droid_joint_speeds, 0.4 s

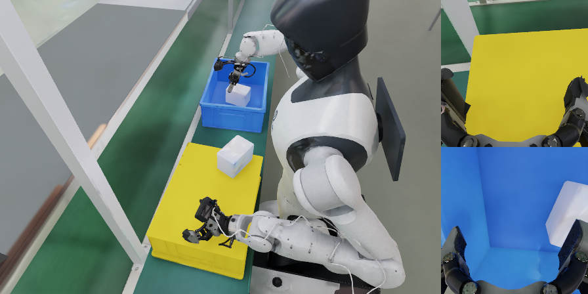R joints -19 8 13 -91 8 -9 58, 357 -552 188, 33 13 -94, 3 -99 -13, 119. L joints 128 -79 -93 -136 78 -2 -15, 353 246 215, 95 -13 -27, -14 -99 1, 120. Camera 176 645 1042, 13 -66 -74, -98 -19 0

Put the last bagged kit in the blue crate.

[0.05, -0.03, 0.07, -0.24, 0.03, 0.06, 0.15, 0.00, 0.00, 0.00, 0.00, 0.00, 0.00, 0.00, 0.00, 0.00]
